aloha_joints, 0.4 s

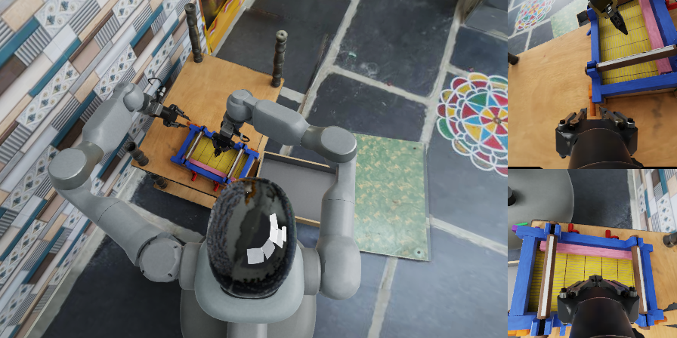R joints 32 86 -72 65 21 19 -70, 437 181 403, -27 33 -90, 28 92 26, 0. L joints 147 31 -100 -66 -26 -27 60, 581 318 396, 18 -52 -84, -87 31 -38, 26. Camera -41 0 1533, 36 2 -93, 9 -100 2
[2.565, 0.539, -1.743, -1.147, -0.456, -0.474, 1.040, 0.26, 0.553, 1.510, -1.248, 1.142, 0.365, 0.324, -1.215, 0.00]

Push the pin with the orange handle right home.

[2.573, 0.547, -1.742, -1.148, -0.441, -0.459, 1.015, 0.00, 0.553, 1.510, -1.248, 1.142, 0.365, 0.324, -1.215, 0.00]
